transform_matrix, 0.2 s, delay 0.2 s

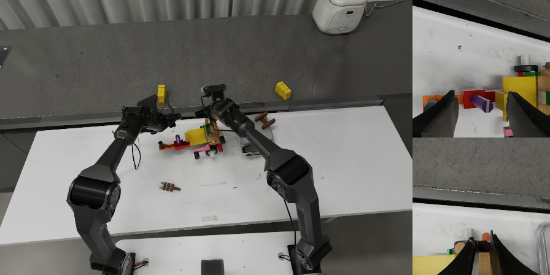R 502 -34 164, 61 13 -79, 17 -98 -2, 10. L 446 143 159, 43 -24 -87, 12 -94 32, 43. Camera -98 10 933, 53 -1 -85, -5 -100 -2
right matrix: 0.777 0.171 0.606 0.502 0.119 -0.985 0.125 -0.034 0.619 -0.025 -0.785 0.164; gripper: 0.010
left matrix: 0.893 0.115 0.434 0.446 0.238 -0.941 -0.241 0.143 0.381 0.319 -0.868 0.159; gripper: 0.043

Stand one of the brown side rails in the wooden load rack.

right matrix: 0.781 0.169 0.602 0.503 0.120 -0.985 0.121 -0.035 0.613 -0.022 -0.790 0.158; gripper: 0.000
left matrix: 0.893 0.115 0.434 0.446 0.239 -0.941 -0.241 0.143 0.381 0.319 -0.868 0.159; gripper: 0.044
